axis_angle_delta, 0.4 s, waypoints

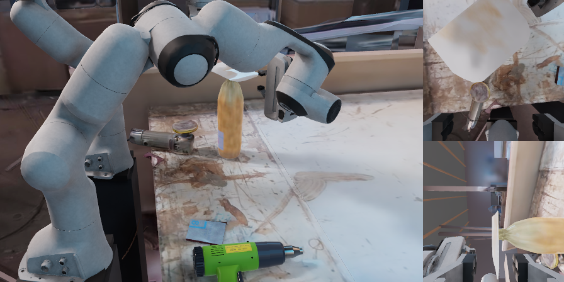R 499 185 330, -55 84 0, 0 0 -100, 37. L 311 266 404, -2 3 -100, -2 -100 -3, 78. Camera 283 -1026 781, 4 88 -48, 100 -5 0

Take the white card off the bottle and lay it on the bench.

right position: -3.8 5.4 -0.1; rotation: -0.10 -0.96 0.26 0.3; gripper: 4.0
left position: 0.0 0.0 0.0
